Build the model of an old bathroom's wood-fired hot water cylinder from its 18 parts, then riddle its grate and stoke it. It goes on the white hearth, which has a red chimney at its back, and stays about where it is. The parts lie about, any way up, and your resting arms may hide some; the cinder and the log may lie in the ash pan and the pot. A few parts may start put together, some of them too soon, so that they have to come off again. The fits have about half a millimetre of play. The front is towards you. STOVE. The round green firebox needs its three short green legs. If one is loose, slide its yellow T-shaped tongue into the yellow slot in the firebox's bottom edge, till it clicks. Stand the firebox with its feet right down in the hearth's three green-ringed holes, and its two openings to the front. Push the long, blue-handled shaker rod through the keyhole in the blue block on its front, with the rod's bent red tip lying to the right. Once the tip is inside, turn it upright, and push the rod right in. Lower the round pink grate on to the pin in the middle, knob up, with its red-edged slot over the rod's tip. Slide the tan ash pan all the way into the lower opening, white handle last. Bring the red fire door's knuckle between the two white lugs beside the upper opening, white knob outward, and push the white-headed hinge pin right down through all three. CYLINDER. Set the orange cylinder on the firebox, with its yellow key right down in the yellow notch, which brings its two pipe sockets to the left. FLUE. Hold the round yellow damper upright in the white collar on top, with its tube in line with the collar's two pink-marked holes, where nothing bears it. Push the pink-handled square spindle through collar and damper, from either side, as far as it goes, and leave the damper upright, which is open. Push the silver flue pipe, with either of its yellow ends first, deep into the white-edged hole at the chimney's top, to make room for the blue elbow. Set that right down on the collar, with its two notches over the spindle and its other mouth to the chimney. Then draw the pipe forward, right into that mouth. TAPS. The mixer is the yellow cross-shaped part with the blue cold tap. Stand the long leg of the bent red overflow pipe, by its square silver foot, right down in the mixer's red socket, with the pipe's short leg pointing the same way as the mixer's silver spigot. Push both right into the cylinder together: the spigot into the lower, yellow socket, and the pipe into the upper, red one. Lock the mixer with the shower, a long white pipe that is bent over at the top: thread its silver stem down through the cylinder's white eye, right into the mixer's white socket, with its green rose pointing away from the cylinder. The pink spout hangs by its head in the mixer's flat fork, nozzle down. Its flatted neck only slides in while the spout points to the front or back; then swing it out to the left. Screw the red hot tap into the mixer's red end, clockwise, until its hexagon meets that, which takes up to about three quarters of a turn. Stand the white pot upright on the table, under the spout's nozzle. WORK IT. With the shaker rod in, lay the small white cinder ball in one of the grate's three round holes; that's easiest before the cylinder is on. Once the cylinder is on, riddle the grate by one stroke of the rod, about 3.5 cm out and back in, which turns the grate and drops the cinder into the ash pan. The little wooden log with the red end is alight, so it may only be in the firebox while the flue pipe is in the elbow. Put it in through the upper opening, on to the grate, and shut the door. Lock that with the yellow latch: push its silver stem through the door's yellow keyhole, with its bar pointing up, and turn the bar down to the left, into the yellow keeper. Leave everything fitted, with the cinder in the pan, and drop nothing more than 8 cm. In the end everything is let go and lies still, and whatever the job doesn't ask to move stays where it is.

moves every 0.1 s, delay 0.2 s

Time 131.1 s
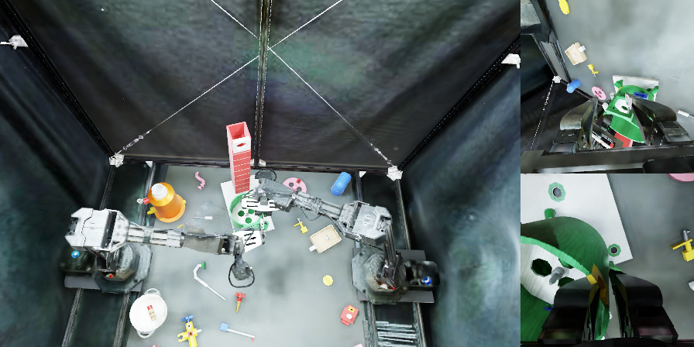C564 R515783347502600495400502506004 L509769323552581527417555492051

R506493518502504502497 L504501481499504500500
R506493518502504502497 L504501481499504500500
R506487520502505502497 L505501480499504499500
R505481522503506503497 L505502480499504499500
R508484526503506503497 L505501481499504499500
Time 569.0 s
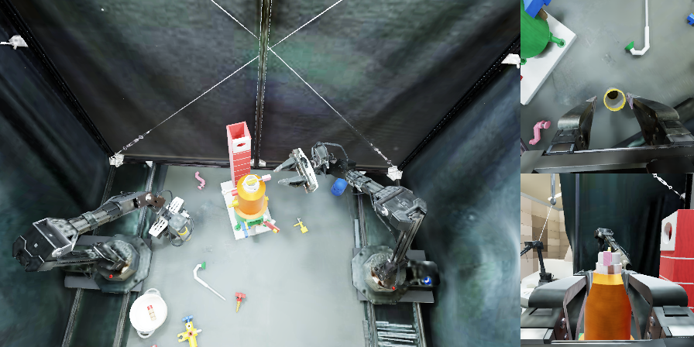C564 R521727362412469464537503407031 L443788332543587475448501415055

L499503497497500501460
L499503497498500501460
L499503497498500501466
L499503496498500501466
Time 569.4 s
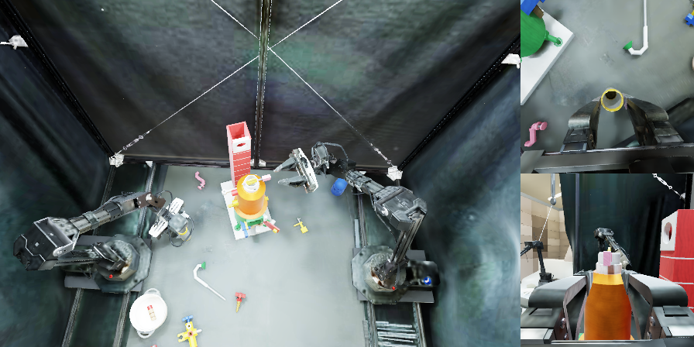C564 R521727362412469464537503407031 L442789332542587474448500415036

L499503497498500501466
L499503497
L499503496
L499503497
L499503497
L499503497
L499503497
L499503497
L499503496
L499503496
L499503497
L500485500499500501490
L501468502501500500490
L501457513504500500490
L500455522505500500490
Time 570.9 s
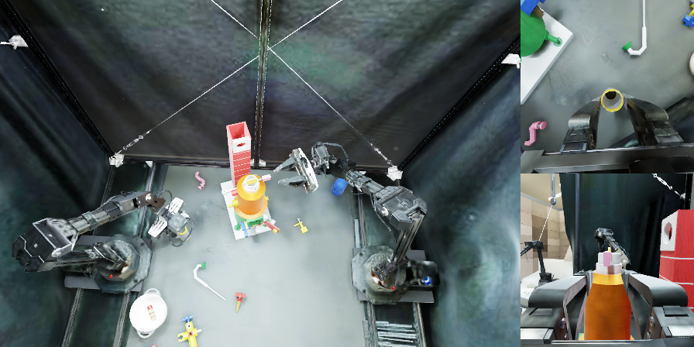C564 R521727362412469464537503407031 L442786332541587474448499415036

L498455533506499501490
L497454542508497502490
L497451544510497502490
L497449545511497502490
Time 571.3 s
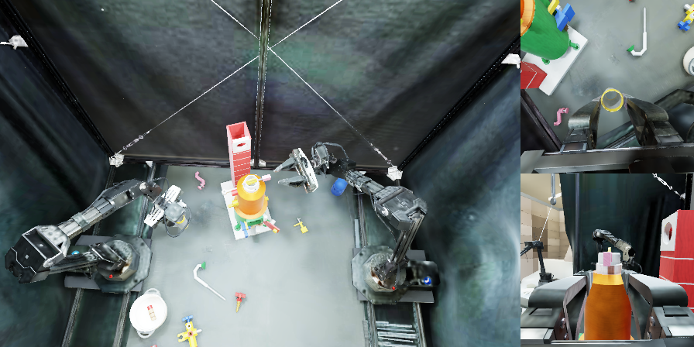C564 R521727362412469464537503407031 L442771339541589480448505415036

L498448544512497502490
L498447542513496502490
L501445537515497503490
L503443534516497503490
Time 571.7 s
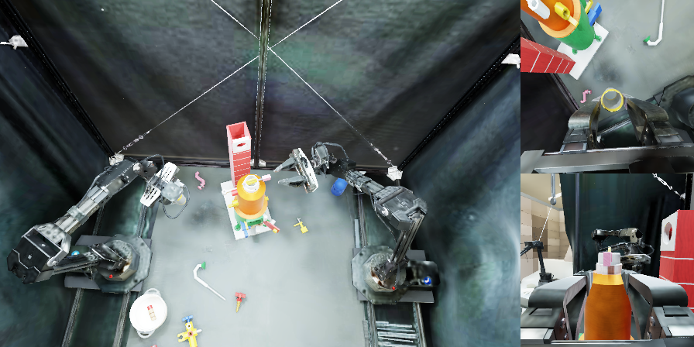C564 R521727362412469464537503407031 L441753354540592495450517415036

L507442528518497503490
L509442521520497503490
L513447512522497503490
L515451507523497503490
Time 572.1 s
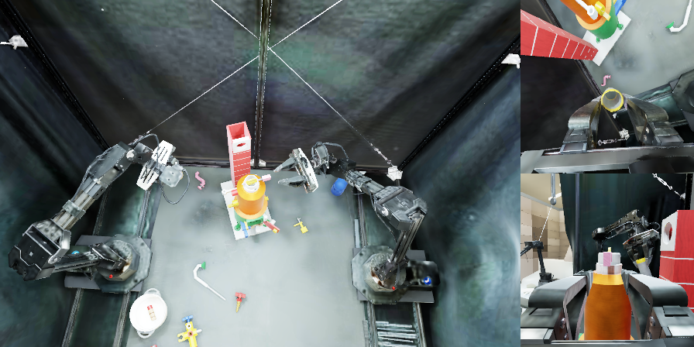C564 R521727362412469464537503407031 L442733365536592516453533418036

L519456499523498502490
L522461494523497502490
L526468490523497502490
L530473487523497503490
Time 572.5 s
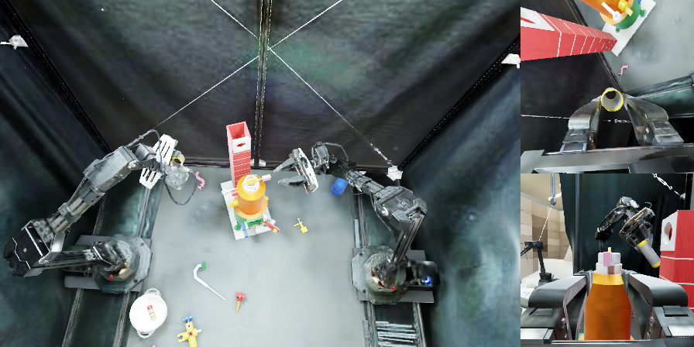C564 R521727362412469464537503407031 L447718366532585541454552428036

L533478485523497503490
L536483485523497503490
L525488491516498502490
L527492492515498502490
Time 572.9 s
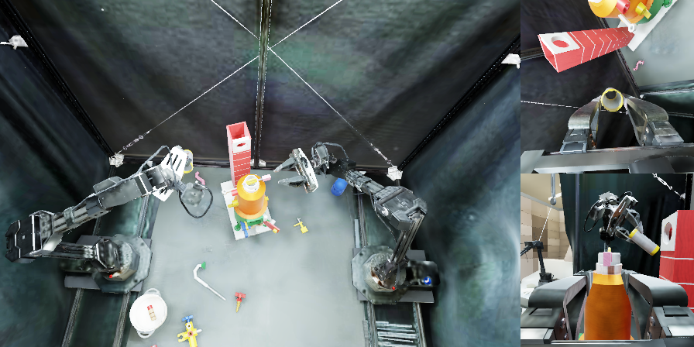C564 R521727362412469464537503407031 L457711361528573563455568441036

L531494494517496502490
L532495491515498502490
L534496492515498502490
L537496496516497501490
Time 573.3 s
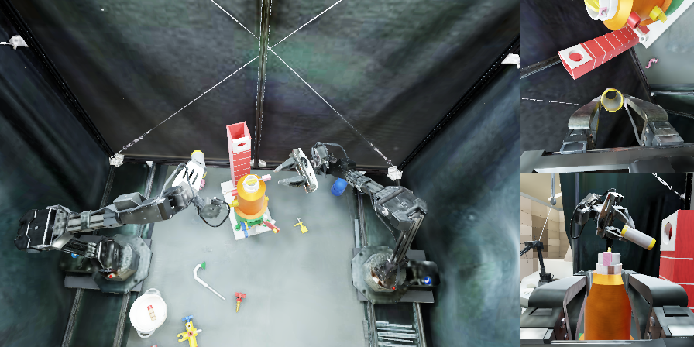C564 R521727362412469464537503407031 L467709357524561575454576453036

L538498496516498501490
L538499498516498501490
L540499502516498500490
L540499503515498500490
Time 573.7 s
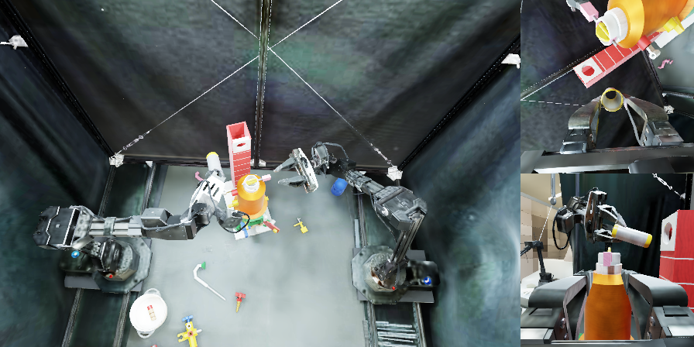C564 R521727362412469464537503407031 L479711355521548585453581466036

L528497503511498499490
L524497504509499498490
L522496505508499498490
L521496507508499498490
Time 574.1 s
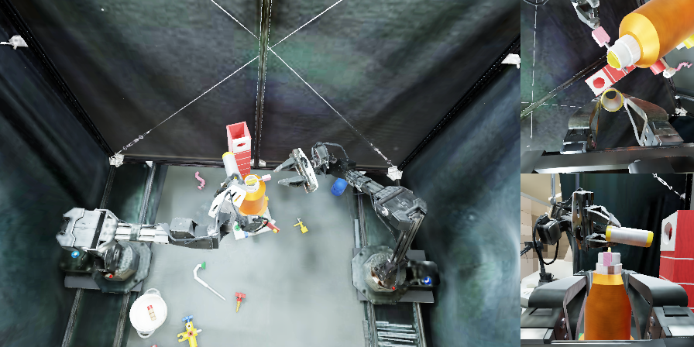C564 R521727362412469464537503407031 L490713355518536592451584476036

L517495508507498498490
L513495507506498498490
L510495507505498498490
L507493508504498498490
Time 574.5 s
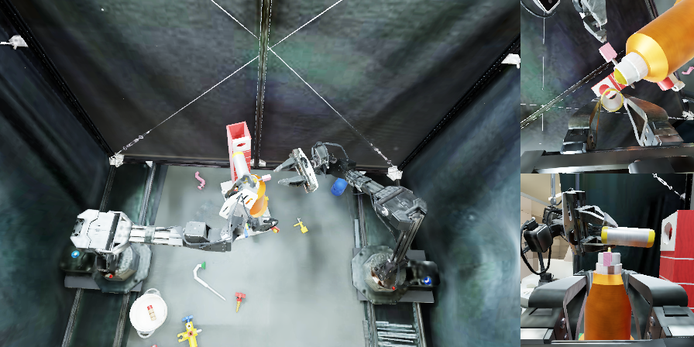C564 R521727362412469464537503407031 L498714356518530594451585482036

L507493508504498497490
L506493508504498497490
L505492506504498497490
L503492504503499497490
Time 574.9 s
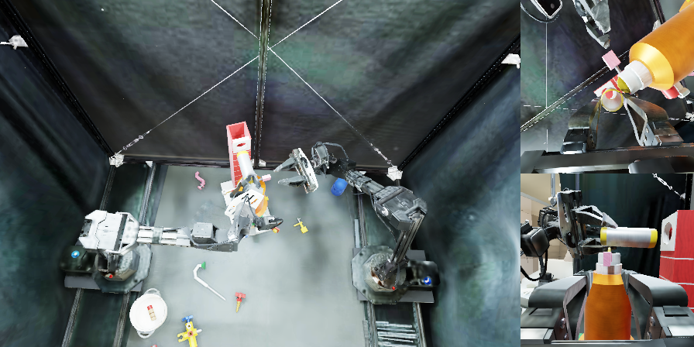C564 R521727362412469464537503407031 L501715357517527595450585485036

L499492502502499497490
L498492502502499498490
L498492503502499497490
L498492502502499497490
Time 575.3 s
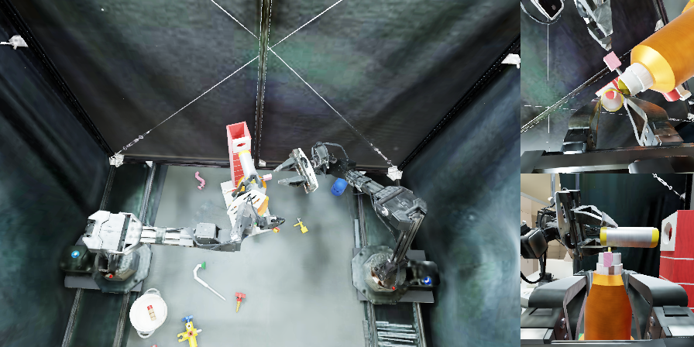C564 R521727362412468464537503407031 L502715358516525595450586486036

L499492502502499497490
L499492502502499498490
L499493502
L499493502502499498490
L499493503502499497490
L499492502502499498490
L499493502
L499493502
L500493502
L500492502502500497490
L499494502
L499494502
L499495502
L498496502
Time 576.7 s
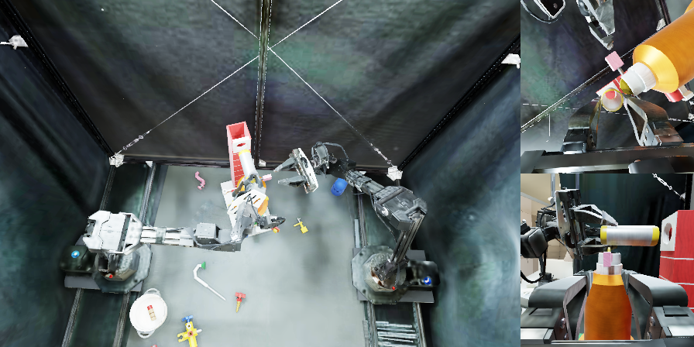C564 R521727362412468464537503407031 L502714358516525596451586486036

L498495502
L498497501
L498497501
L499497501
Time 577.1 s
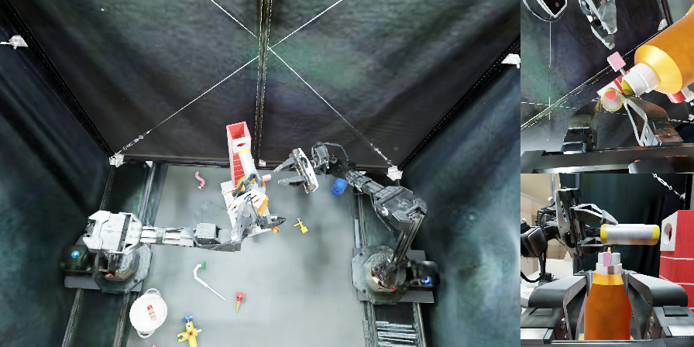C564 R521727362412468464537503407031 L502714358517524596452587487036

L498497501
L498497501
L498497501
L498497501
L498497501
L498497501
L498497501
L497497504
L496497507500500500490
L494497509
L493496509
L492495509
L493496508
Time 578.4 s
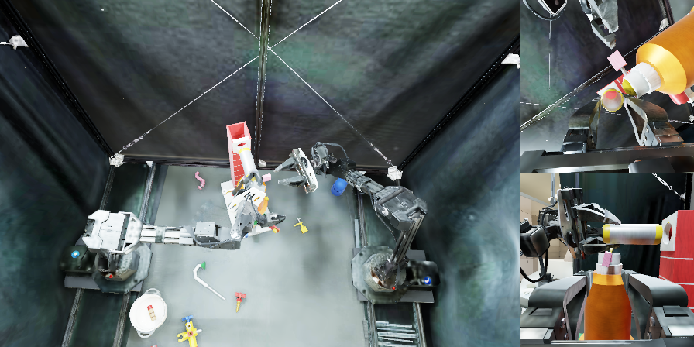C564 R521727362412468464537503407031 L502714360517524596452587487036

L495496505
L496496502
L497496500
L497496500
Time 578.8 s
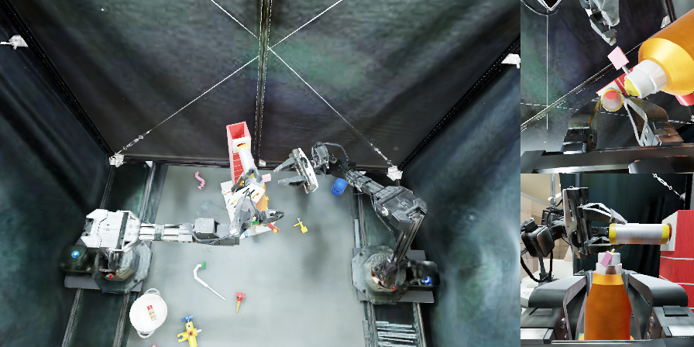C564 R521727362412468464537503407031 L501714362517524596452587487036

L497496500
L497496500
L497496500
L497496500
L497496500
L497496500
L497496501
L498497501
L498498501
L498499501
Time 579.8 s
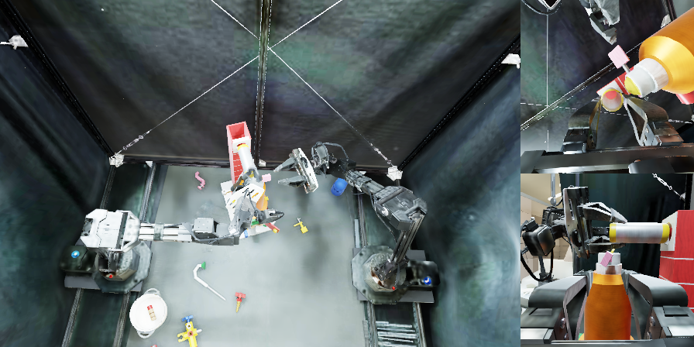C564 R521727362412468464537503407031 L501713362517524596452587487036

L498499500
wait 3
L498499502500499499507
L496501505
L496501506
L496500507
L497501507
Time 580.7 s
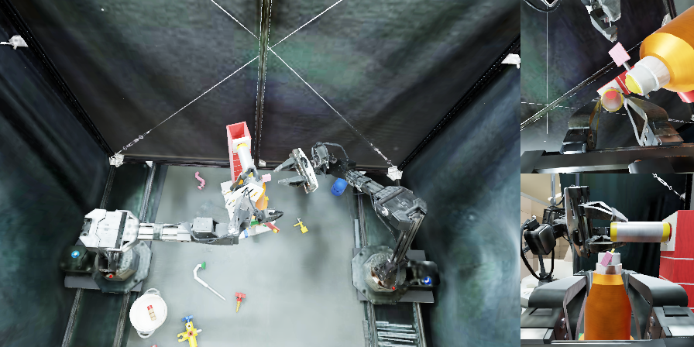C564 R521727362412468464537503407031 L500713362516524596452587487036

L497500508
L496499508
L496499508
L497500506
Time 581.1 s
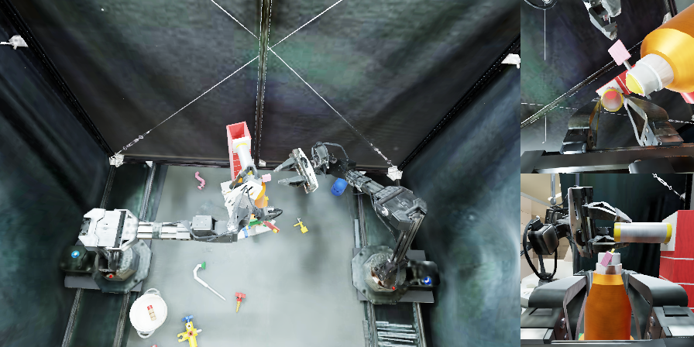C564 R521727362412468464537503407031 L500713364517524596452587486036

L500500503
hold
hold
hold
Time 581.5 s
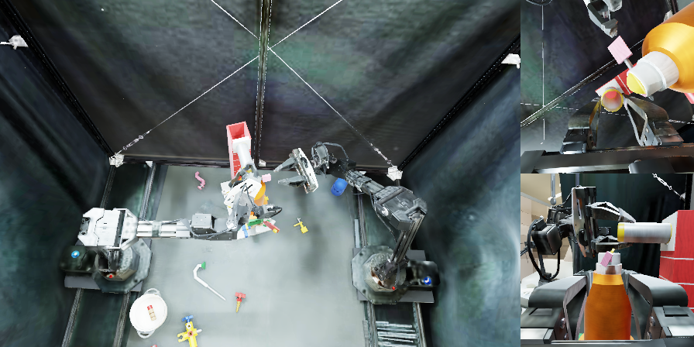C564 R521727362412468464537503407031 L499713365516524596452587486036

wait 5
L498500504
L497499508
L496500512
L495500513
L494500513
L493498513
L494499512
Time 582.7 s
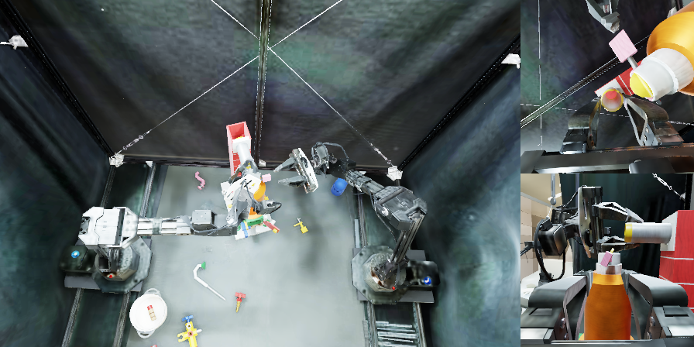C564 R521727362412468464537503407031 L499713368516524596453587486036

L494499511
L495499509
L495499507
L496499506
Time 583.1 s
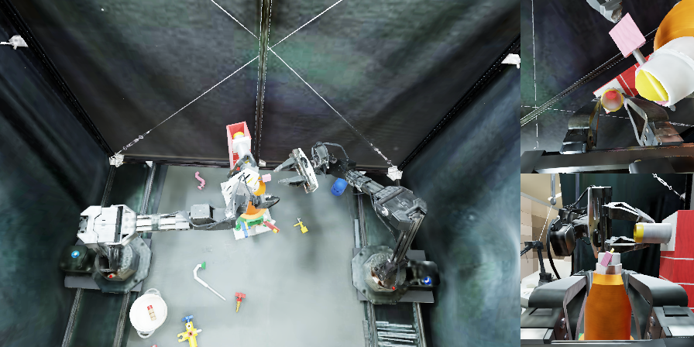C564 R521727362412468464537503407031 L497713373515524596453587486036

L495498507
L496499506
L497499503
L499499499
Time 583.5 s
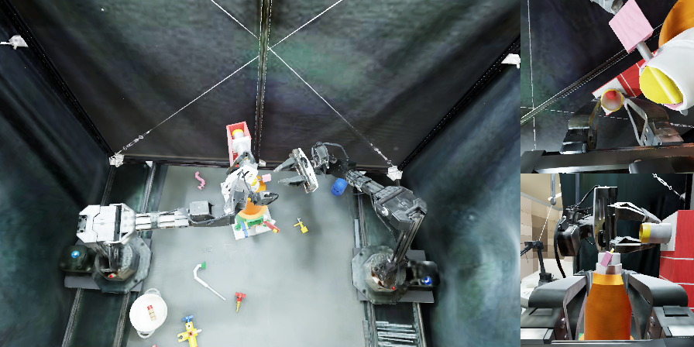C564 R521727362412468464537503407031 L497713376516524596453587486036

hold
hold
hold
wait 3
R503500501504501497530 L499500499500501500526
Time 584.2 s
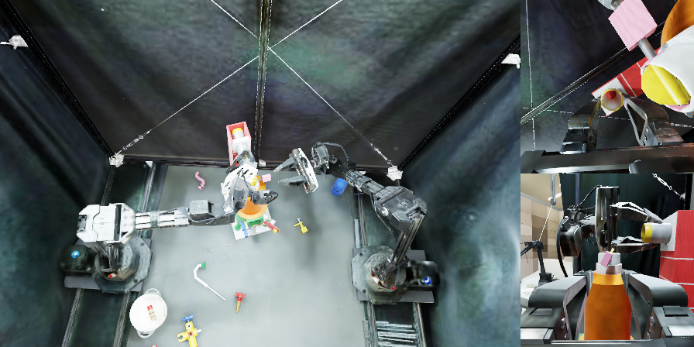C564 R521727362412468464537503407031 L496713376515523596453587486036

R506502503506501493530 L500500500500500500526
R508500504508501491517 L499499487500500500516
R509500506508501491500 L497498476
R511503505510501489500 L497495463
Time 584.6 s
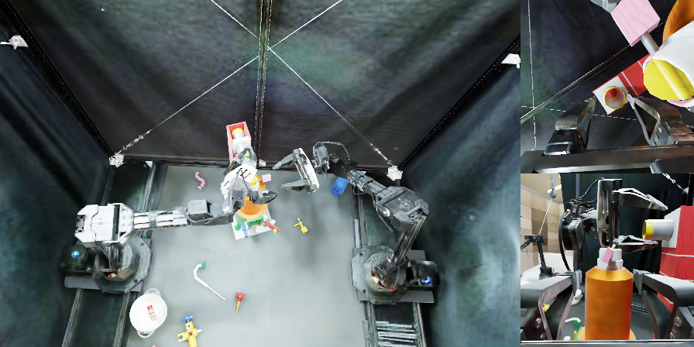C564 R522729362410475463537505407060 L496712376516523596453587487060

R513508505512501487500 L497494458
R512508505510501489500 L497497466
R513510506511500488500 L500501482
R515511506513500485500 L501504494
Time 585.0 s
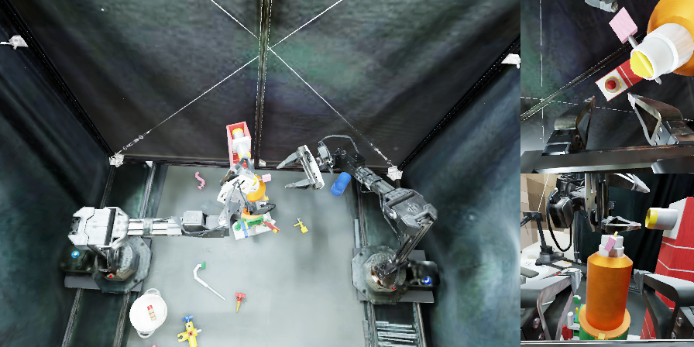C564 R525731363408492462537510408060 L494709365516523596453587487062

R517513507515501483500 L502505499
R518514508516501483500 L502504499
R518514508516501483500 L502504499
R517515508515500483500 L502505499
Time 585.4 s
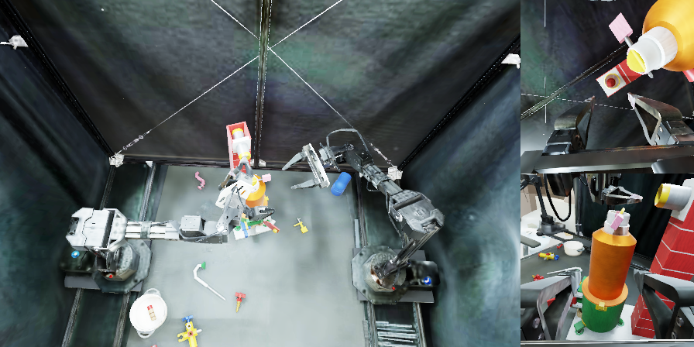C564 R531736365409515462540516410060 L493708362516523596453587487062

R517514508515501483500 L502505499
R518514508515501483500 L502504499
R517514508515500483500 L502504499
R516514508515500483500 L502504499
